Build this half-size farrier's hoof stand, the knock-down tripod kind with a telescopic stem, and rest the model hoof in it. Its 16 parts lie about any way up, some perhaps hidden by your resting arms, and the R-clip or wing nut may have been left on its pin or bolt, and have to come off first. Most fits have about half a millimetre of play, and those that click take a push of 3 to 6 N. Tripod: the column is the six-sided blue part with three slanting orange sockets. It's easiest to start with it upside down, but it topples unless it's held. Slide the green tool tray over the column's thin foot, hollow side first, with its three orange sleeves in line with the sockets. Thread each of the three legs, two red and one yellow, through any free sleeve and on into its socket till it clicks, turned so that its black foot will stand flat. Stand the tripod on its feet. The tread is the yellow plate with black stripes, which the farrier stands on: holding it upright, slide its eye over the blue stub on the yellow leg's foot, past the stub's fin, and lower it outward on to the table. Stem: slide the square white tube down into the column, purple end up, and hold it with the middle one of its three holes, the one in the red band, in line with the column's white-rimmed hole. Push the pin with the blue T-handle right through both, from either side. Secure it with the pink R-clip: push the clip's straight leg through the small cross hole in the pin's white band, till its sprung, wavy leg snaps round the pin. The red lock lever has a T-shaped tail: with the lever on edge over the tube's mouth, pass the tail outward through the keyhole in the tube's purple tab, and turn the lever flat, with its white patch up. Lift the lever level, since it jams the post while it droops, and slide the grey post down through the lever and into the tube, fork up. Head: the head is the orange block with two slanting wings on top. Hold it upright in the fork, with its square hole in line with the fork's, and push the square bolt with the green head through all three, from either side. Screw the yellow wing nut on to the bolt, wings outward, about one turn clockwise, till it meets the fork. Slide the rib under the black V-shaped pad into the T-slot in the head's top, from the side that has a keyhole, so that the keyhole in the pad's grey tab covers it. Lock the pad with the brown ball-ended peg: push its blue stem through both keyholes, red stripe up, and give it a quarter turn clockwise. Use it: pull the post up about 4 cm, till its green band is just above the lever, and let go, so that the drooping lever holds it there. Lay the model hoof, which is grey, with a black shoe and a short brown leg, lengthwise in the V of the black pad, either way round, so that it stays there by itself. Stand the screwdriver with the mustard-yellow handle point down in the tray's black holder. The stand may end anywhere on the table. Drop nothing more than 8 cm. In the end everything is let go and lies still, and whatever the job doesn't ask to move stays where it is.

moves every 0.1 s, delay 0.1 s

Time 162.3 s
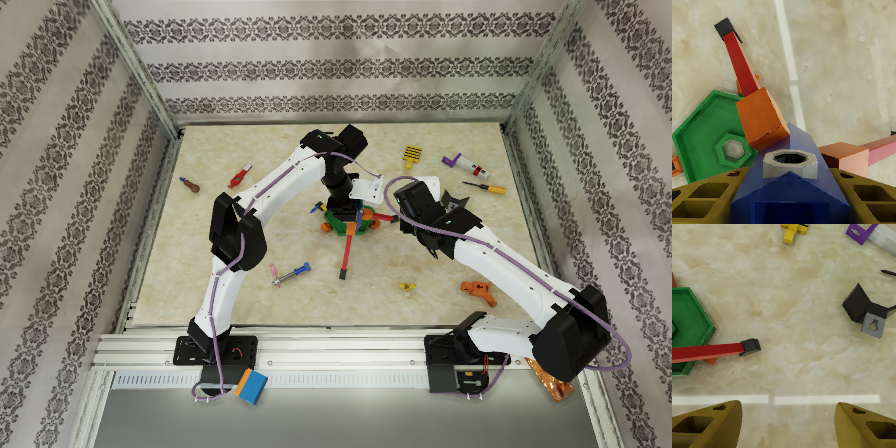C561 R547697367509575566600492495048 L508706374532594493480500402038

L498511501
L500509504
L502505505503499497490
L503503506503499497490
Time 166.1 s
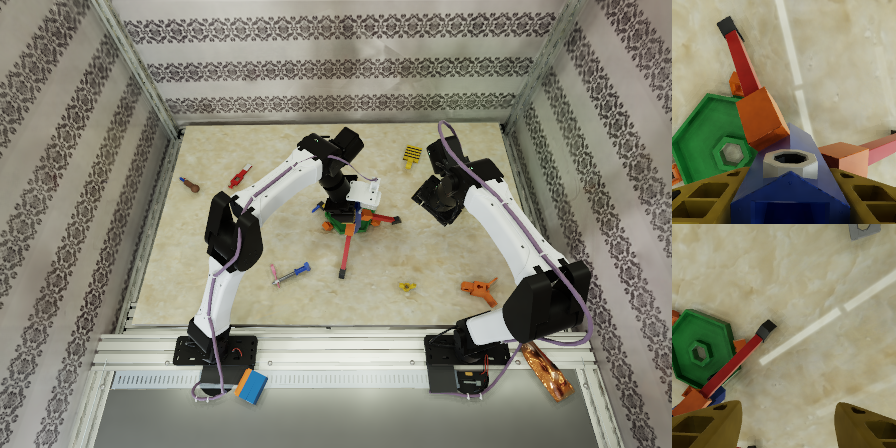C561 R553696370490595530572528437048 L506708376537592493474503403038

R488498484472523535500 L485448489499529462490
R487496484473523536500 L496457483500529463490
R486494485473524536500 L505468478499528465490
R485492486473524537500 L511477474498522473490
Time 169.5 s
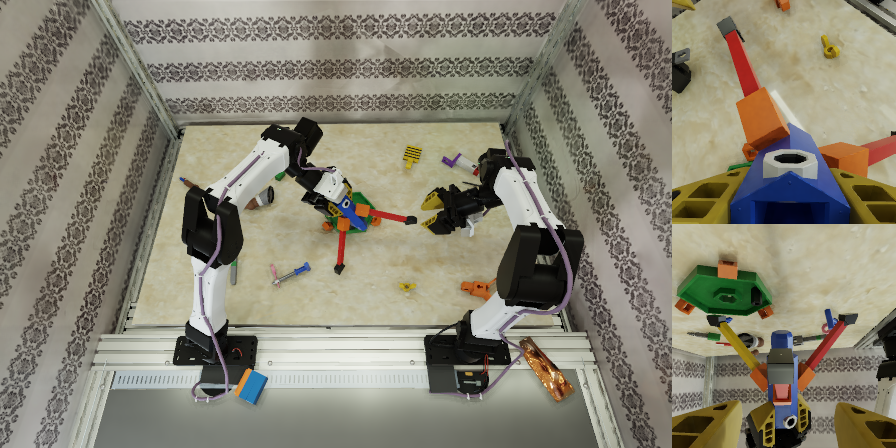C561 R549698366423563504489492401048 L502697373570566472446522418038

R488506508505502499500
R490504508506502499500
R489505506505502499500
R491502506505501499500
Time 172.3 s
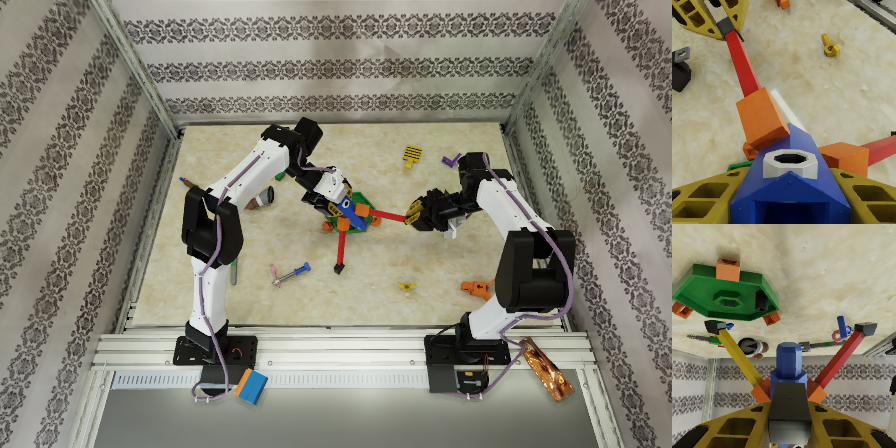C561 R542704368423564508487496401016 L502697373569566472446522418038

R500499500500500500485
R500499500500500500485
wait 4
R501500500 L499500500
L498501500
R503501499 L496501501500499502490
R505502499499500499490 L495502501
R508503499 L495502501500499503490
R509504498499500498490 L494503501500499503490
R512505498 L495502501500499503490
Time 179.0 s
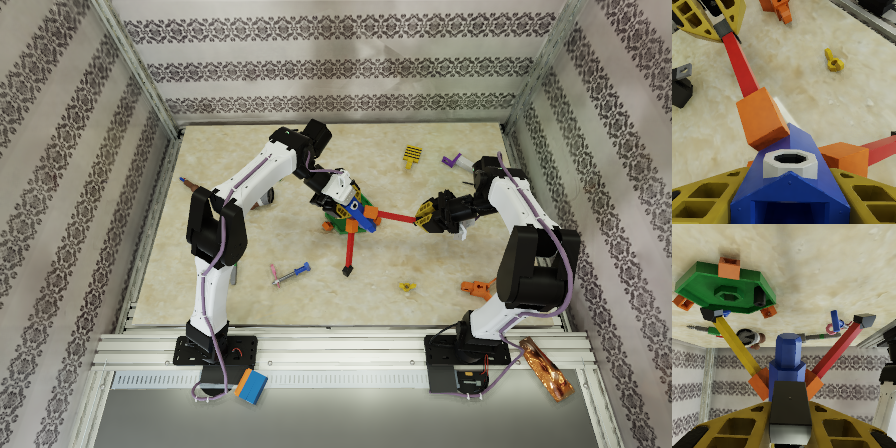C561 R547702366420560507489497401016 L508697371571564470446523419038

R505514501496503491490 L487503502500498504490
R507517500496503489490 L486503502500498505490
R511518499495503489490 L485503502500498505490
R515519499495503488490 L484503502500498505490
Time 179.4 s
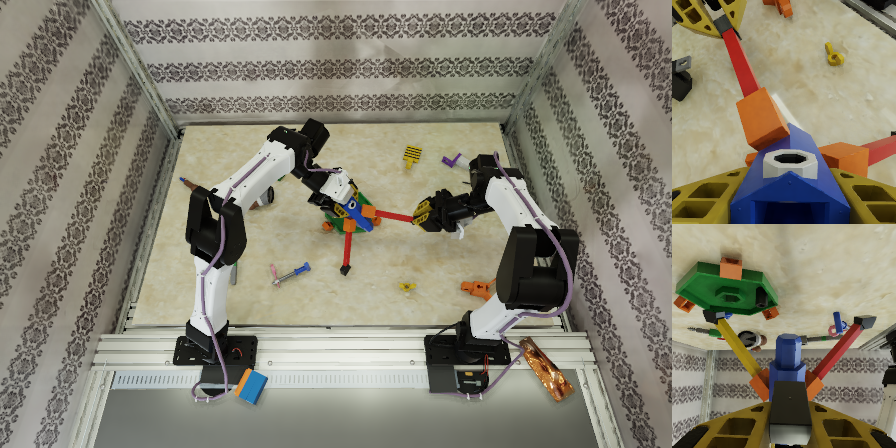C561 R546703367421561508488497401016 L506698372570566471446522419038

R520519497496503489490 L484502502500498504490
R523519497496502490490 L484501502500498505490
R523519496496502490490 L485501501500498504490
R519516494495501493490 L491499497499500502490
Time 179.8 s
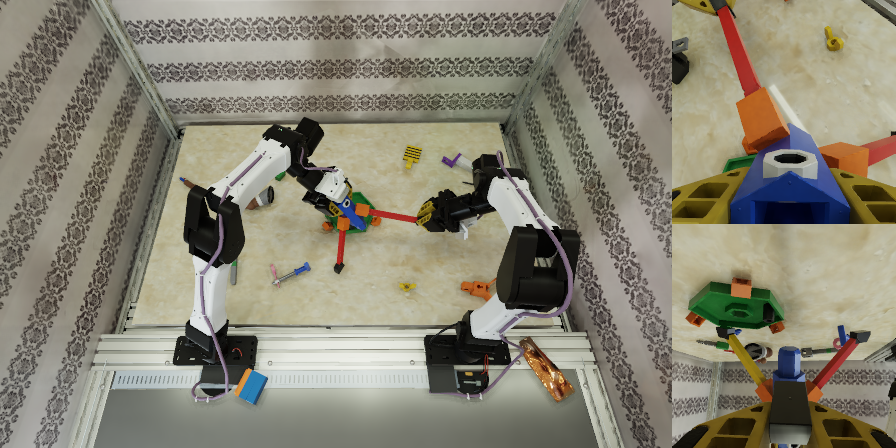C561 R550705368426567510485498401016 L501699375568569474448520417038

R510510492495499498490 L499497491500502501490
R507508492495499501490 L500497489499503501490
R506506493495499502490 L501497489499503501490
R505506494495499502490 L500496489499503501490
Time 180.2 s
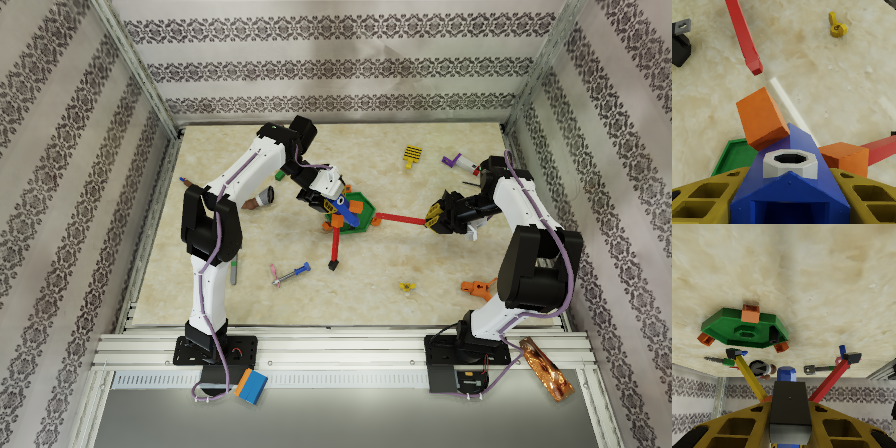C561 R555707368430571511484499401016 L498700377567570475450518416038

R504506494495498503490 L500496491
R502506495495499503490 L500496491
R501505496495499503490 L501496492500502500490
R499504496496499503490 L502495492
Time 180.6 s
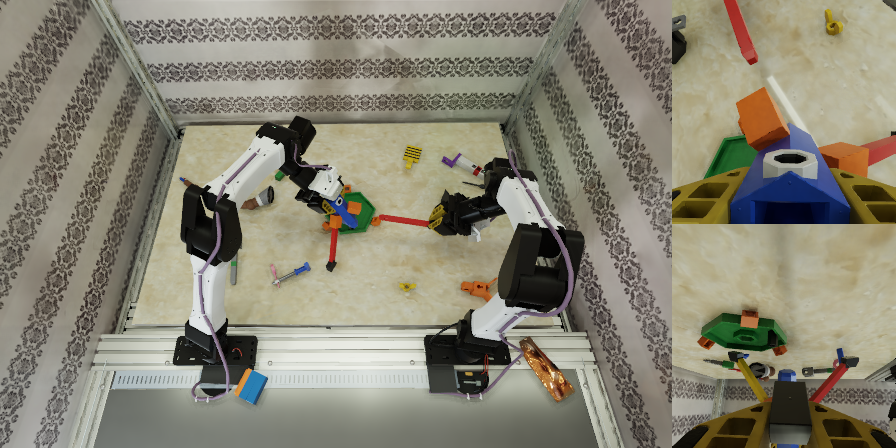C561 R557708367430571510485499401016 L497700376566571475450517415038

R498504497496499503490 L503495491
R498504497495500503490 L503495491
R498504497495500503490 L503495491
R498503497496500503490 L503495491
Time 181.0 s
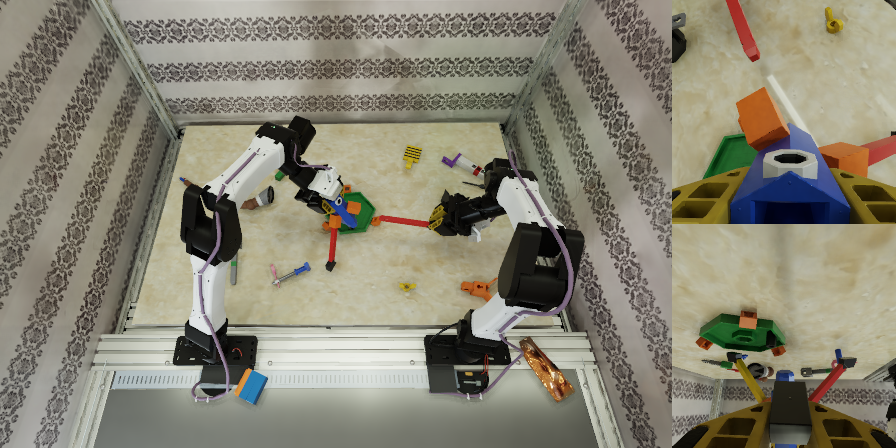C561 R557708367430571509485498401016 L497700377566571475450517415038

R498500498498500502490 L503495492
R498498499 L502495494
R498498500 L502495495
R498498501 L502495495
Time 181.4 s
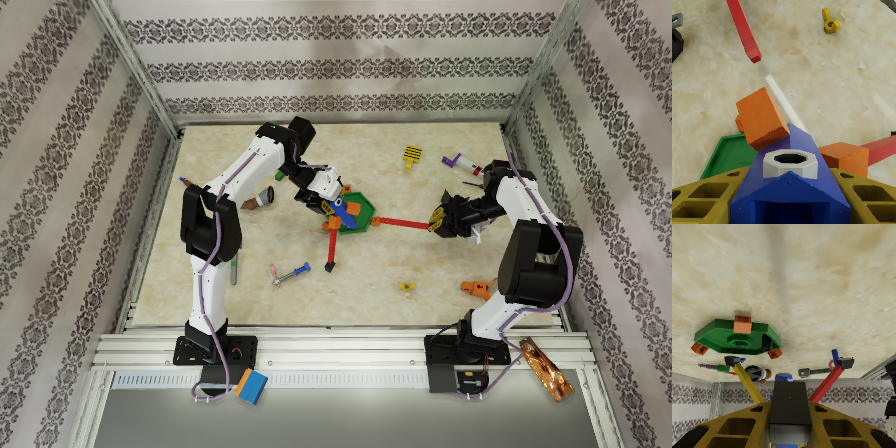C561 R557709366430571507485495401016 L497700376566571474449516415038

R498498501 L502496496
R498498501 L502497497
R499498501 L501498499
hold
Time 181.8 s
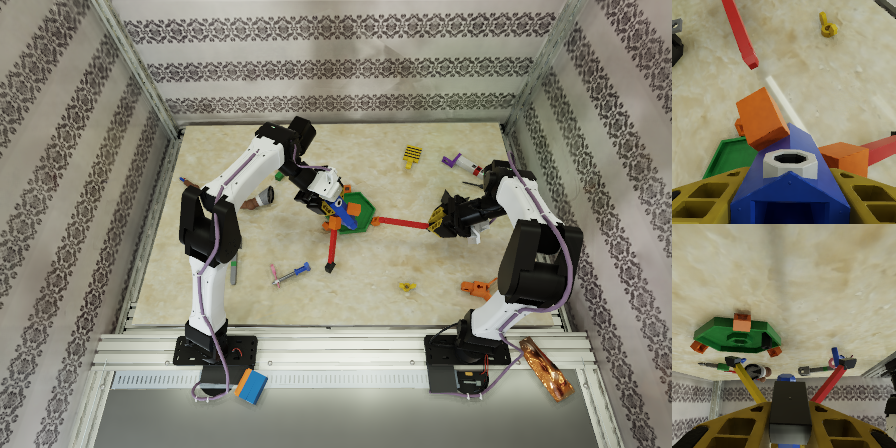C561 R557709366429570507485495401016 L497699375566571474449517416038

hold
hold
R505503499
R511507497500499499490
R522516494501497497490
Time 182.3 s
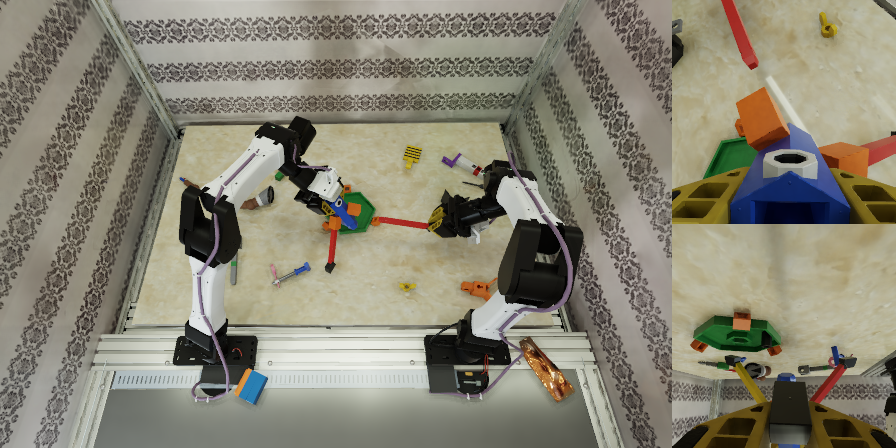C561 R557709366429570507485495401016 L497699375566571474448517416038

R531523490501495495490
R532526487501494494490
R534530484500493492490
R533534481500491491490
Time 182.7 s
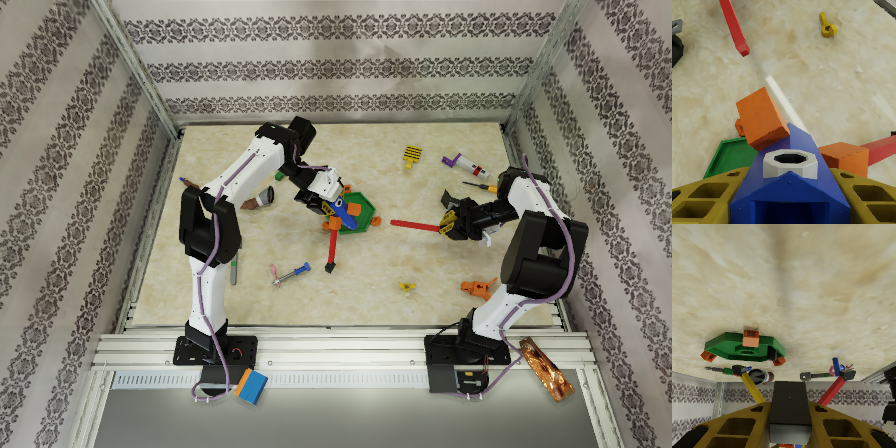C561 R566714366430571509486498401016 L497699375566571474448517416038

R534537478499491491490
R525531479498492492490
R518532481498492493490
R512532484499493494490
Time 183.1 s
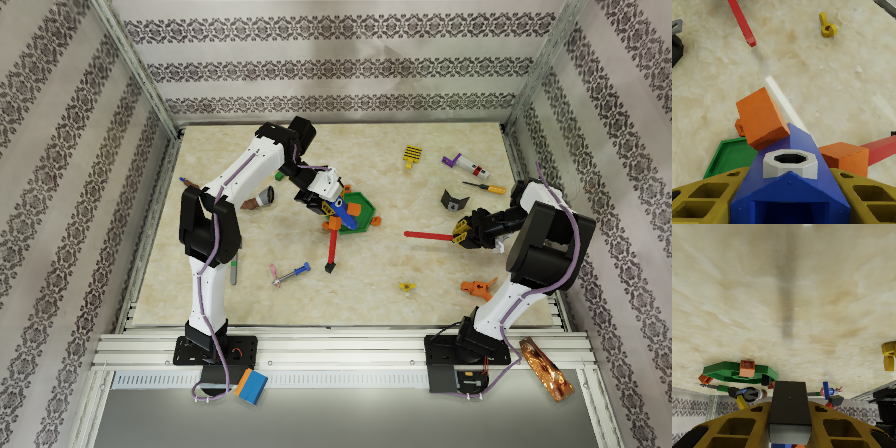C561 R575721363433574507489500401016 L497699375566571474448517416038

R511534486499494494490
R511531490500495494490
R510527494501496493490
R508525495501497494490
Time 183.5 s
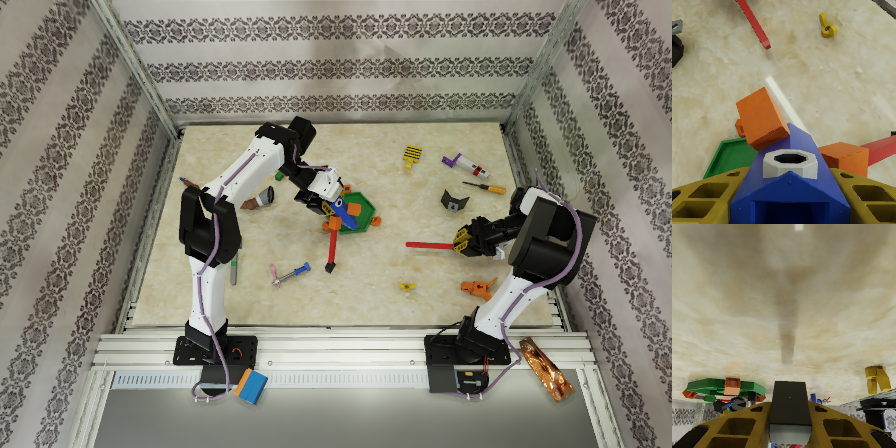C561 R577728360433574504494499400016 L497699375566571474448517416038

R506523494500498494490
R506522494499498495490
R506521495499498495490
R506521495499498495490
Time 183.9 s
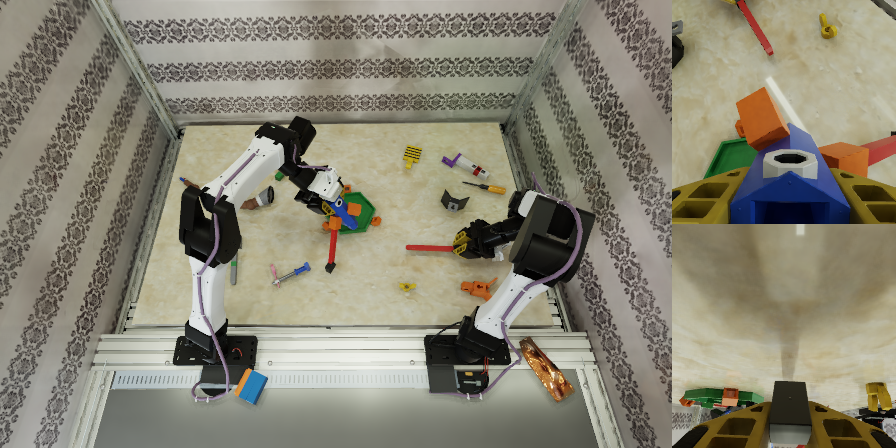C561 R577731360434575504495500400016 L497699375566571474449517416038

R506519494499499495490
R505517493499499495490
R505516493499499496490
R505515493498499496490
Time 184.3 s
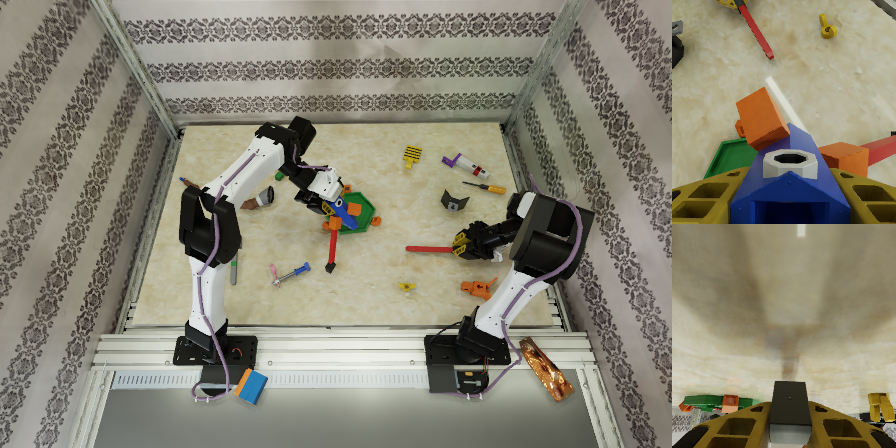C561 R577734361434575504495501400016 L497699375566571474449517416038

R505514493498499496490
R505512493498499496490
R504511493498498496490
R504511492498498496490
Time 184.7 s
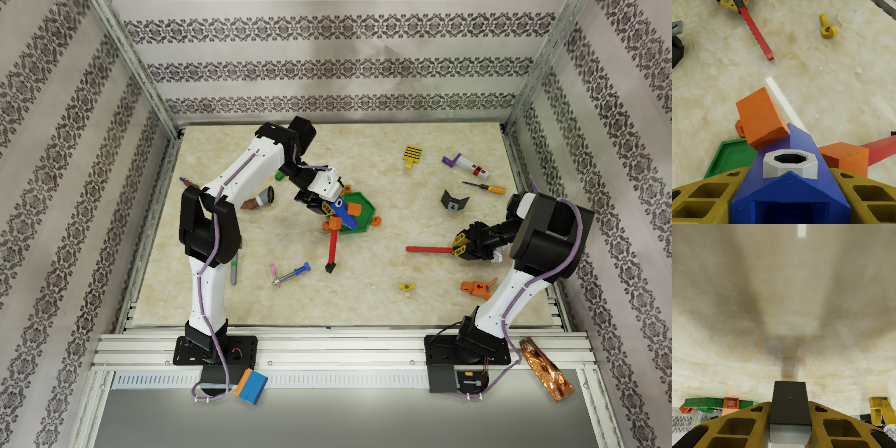C561 R578734361434575504495501400016 L497699375566571474449517416038

R504511492498498496490
R504509493498499496490
R503506496499499497490
R502503499
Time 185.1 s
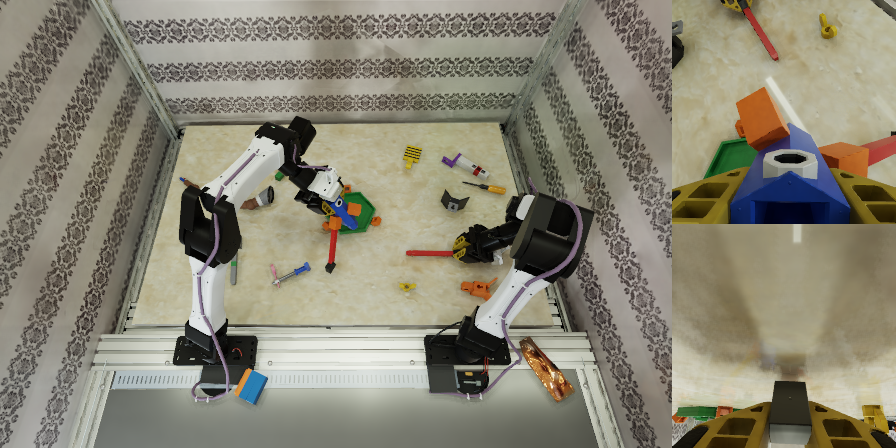C561 R578737359436577502496500400016 L497699375566571474449517416038

hold
hold
hold
R500501500500500500514 L502497501499497501490
R500501500500500500510 L505492501497495501490
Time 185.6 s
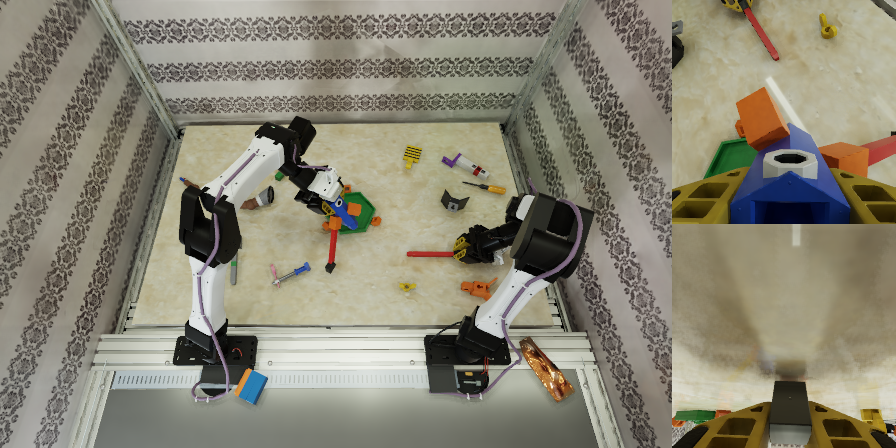C561 R579737359437577502496500400016 L497699375566571474449517416038

R503497499500500500508 L510480502493486502490
R506493499 L517467502490479503490
R512484499 L524450502486471502490
R517474499500499500500 L527435502484466501490
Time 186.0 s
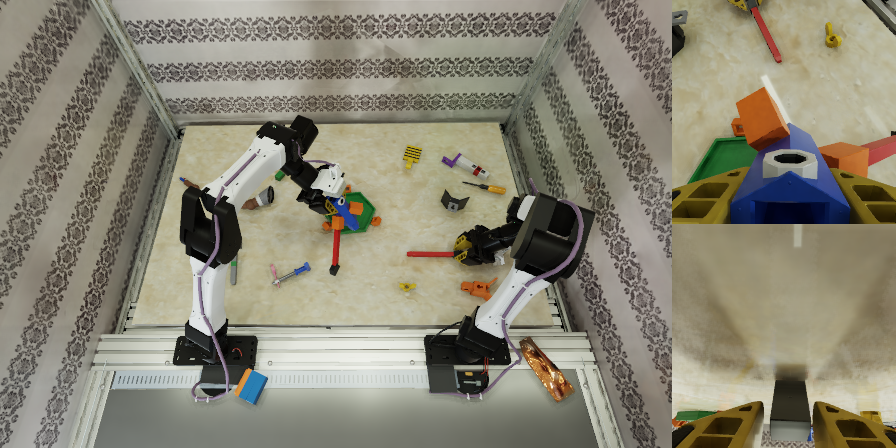C561 R580737359437578503496500400026 L500697374566570475458507410038

R513467499504495500522 L526425501482462499490
R505464498508490500522 L524422500481460498490
R489463496516482500512 L522424496477459496490
R480461498523477499500 L521425494475459495490
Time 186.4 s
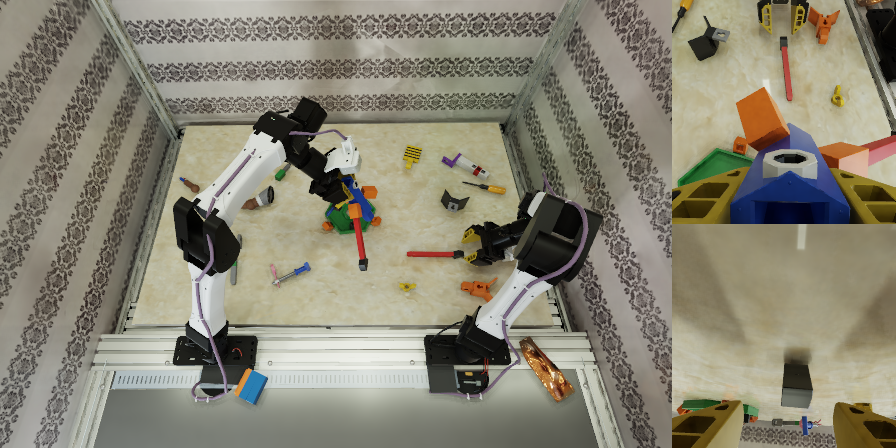C561 R584732359437578504500505400047 L507678371573567483488488401038

R474460500529473499500 L517438497474461495490
R466463499532470500500 L513447502474463495490
R463465498532468502500 L505478513474468499490
R463466500533468503500 L501501523474472502490
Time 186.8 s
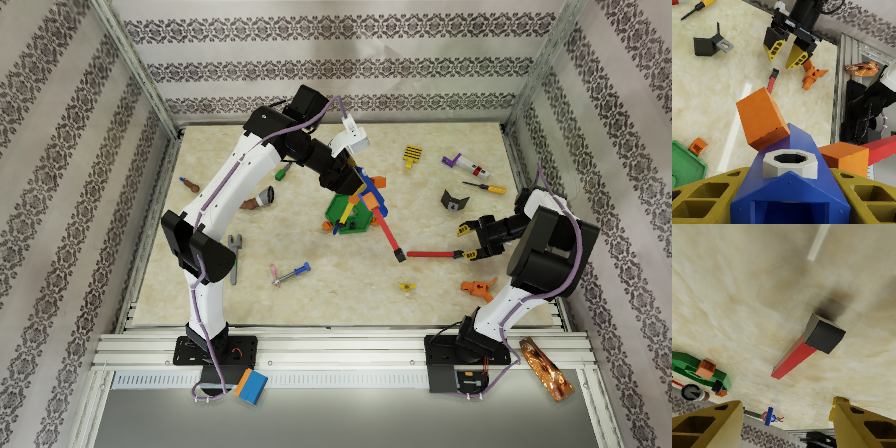C561 R578724360440579509527530409047 L511664366577562488519458411038

R464465503535468503500 L495527530474477505490
R464465502536468503500 L491549534472480507490
R464465503537468503500 L485568535468482509490
R464464505538468503500 L483579532465483510490
